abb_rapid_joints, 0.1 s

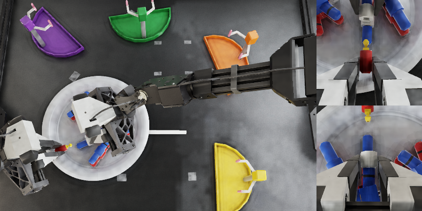R joints -5 39 -5 50 24 -70, -12 156 41, -26 64 -72, 92 40 1, 19. L joints -43 -11 70 72 38 -129, -45 226 54, 27 -58 -77, -90 -43 0, 13. Camera -160 2 802, 28 0 -96, 0 -100 0
T_ROB_R: MoveAbsJ [-5.5,38.6,-5.1,49.7,24.1,-69.6], vmax, fine, tool0;
T_ROB_R: g_MoveTo 18.6;
T_ROB_L: MoveAbsJ [-42.9,-11.0,70.5,71.5,38.4,-129.5], vmax, fine, tool0;
T_ROB_L: g_MoveTo 13.2;

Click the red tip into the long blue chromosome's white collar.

T_ROB_R: MoveAbsJ [-5.5,39.3,-3.9,49.1,24.1,-69.2], vmax, fine, tool0;
T_ROB_R: g_MoveTo 0.0;
T_ROB_L: MoveAbsJ [-38.2,-8.5,71.3,80.7,34.4,-133.7], vmax, fine, tool0;
T_ROB_L: g_MoveTo 0.0;
